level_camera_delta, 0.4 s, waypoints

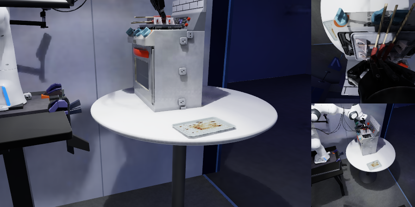R 33 -62 1226, 38 92 11, -28 0 96, 12. Camera 367, 0 29 96, 100 0 0

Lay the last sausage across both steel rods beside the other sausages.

R499514505501498499501
